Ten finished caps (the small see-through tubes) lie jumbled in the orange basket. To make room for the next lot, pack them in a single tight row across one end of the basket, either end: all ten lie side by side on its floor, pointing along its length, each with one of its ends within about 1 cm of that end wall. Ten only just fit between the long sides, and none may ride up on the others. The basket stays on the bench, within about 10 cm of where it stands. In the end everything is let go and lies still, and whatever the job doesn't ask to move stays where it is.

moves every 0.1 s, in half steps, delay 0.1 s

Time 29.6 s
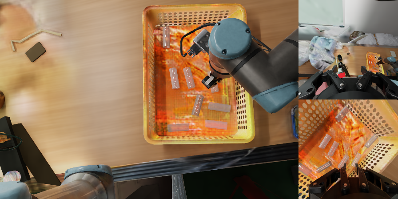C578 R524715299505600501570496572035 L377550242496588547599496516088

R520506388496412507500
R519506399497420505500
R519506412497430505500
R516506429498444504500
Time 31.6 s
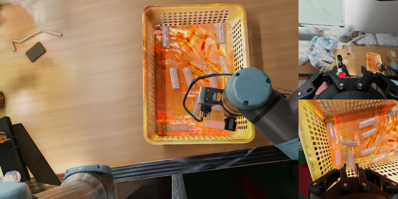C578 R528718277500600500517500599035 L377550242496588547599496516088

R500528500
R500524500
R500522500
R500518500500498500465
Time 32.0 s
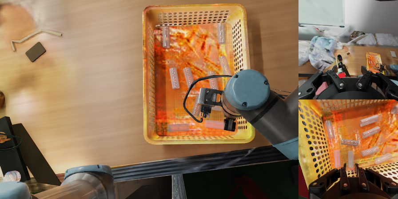C578 R528721277500600500517500599035 L377550242496588547599496516088

R500514500500498500465
R500508500500500500465
R500506500
R500504500500500500473
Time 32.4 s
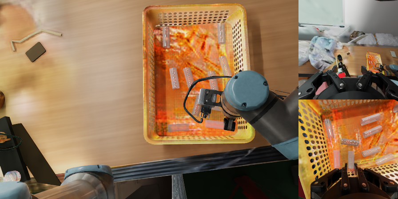C578 R528723277500600500516500599025 L377550242496588547599496516088

R501502498500500500479
R501490498500500500479
R501478498500500500479
R501466498
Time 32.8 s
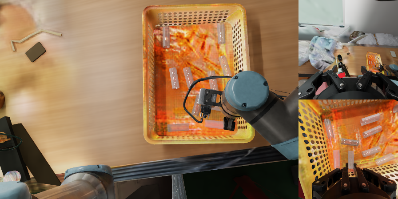C578 R528723277500600500516500599022 L377550242496588547599496516088

R500456500
R497454501
R499464502
R499474502
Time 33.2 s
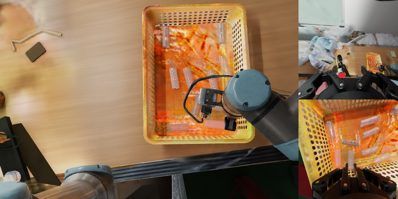C578 R528719277500600500516500599022 L377550242496588547599496516088

R499484502
R499490502
R499492502
R499494502
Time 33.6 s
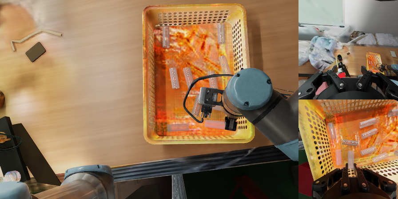C578 R528717277500600500516500599022 L377550242496588547599496516088

R499496502
hold
hold
hold
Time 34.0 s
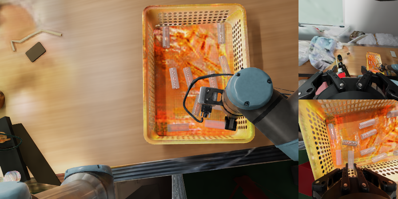C578 R528716277500600500516500599022 L377550242496588547599496516088

hold
R499502502500502500490
R497500510500510500490
R492500523498522499490
R485498540499536497490
R481498556500550496490
R475496571500562496490
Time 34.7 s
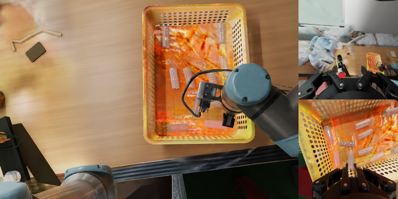C578 R527716279500600500524500597022 L377550242496588547599496516088

R474496584501574494490
R472496596503584495490
R472498605504590493490
R472498610504596493490
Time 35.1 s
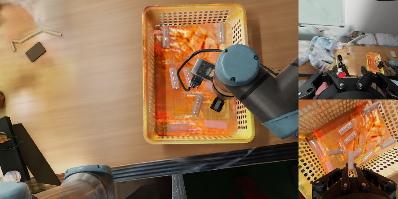C578 R523715289503600500551498586022 L377550242496588547599496516088

R471500614504598493490
R476500615504600493490
R477502613506598494490
R481504608506596494490
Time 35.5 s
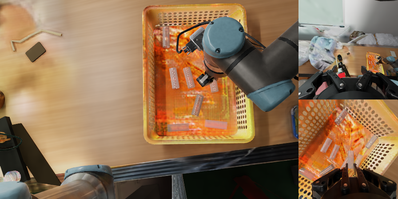C578 R520715303505600500581495559022 L377550242496588547599496516088

R484504601506588494490
R488506592506580494490
R492506578506570494490
R495506563505556496490
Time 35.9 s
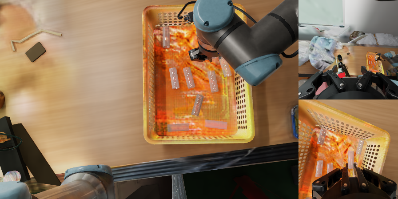C578 R518715315508600500597492525022 L377550242496588547599496516088

R496504545504542497490
R498504529502526496490
R499502515501516498490
R501502507501508498490
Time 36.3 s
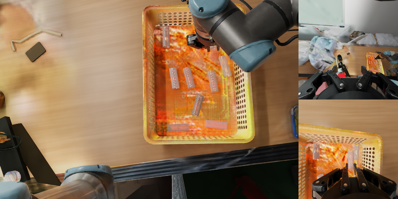C578 R517715321510600501599490505022 L377550242496588547599496516088

R501502503
hold
hold
hold
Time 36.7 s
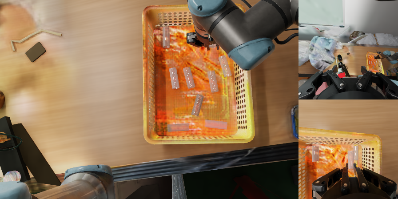C578 R517715322510599501599490502022 L377550242496588547599496516088

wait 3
R501510498
R503520499
R503530499
R504540500
R504536500
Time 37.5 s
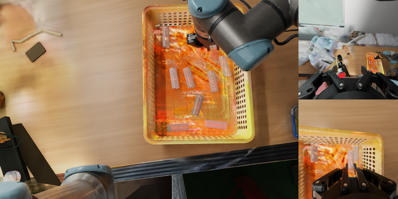C578 R517717322510599501599490503022 L377550242496588547599496516088

R506532501
R506528501
R516520504
R523514508
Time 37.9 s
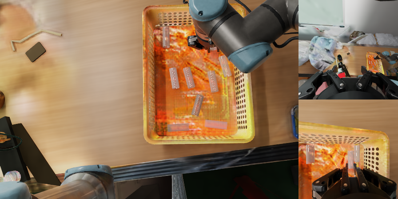C578 R518721322510599501599490503022 L377550242496588547599496516088

R528508511
R530504512
R526500512
R522498510
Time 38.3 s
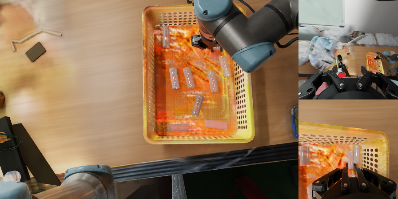C578 R521723323510599500599490503022 L377550242496588547599496516088

R517498507
R513498505500500500514
R510498503500500500513
R505498503500500500513
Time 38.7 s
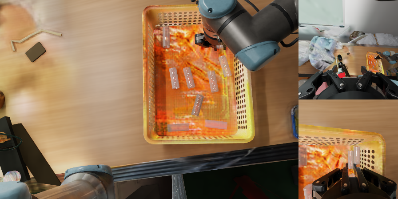C578 R523723324510599500599490503022 L377550242496588547599496516088

R504498502500500500513
R503492499500500500513
R501486498
R499474497
